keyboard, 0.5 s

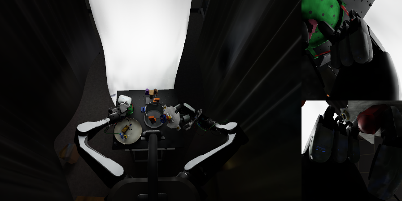R 155 941 488, -78 -45 -43, 46 4 -89, 26, tips 39 97 69, 43 48 76, 23 76 1, 39 72 -12, 53 71 -25. L -180 1143 654, 33 94 0, 6 -2 100, 19, tips 33 -95 75, 36 -53 81, 15 -76 10, 30 -76 -4, 44 -76 -15. Camera 1157, 1 84 54, 100 -1 0

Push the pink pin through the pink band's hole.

R> x26 L> f1 w1 x19 thumb 0 4 -1 index 0 -4 -2
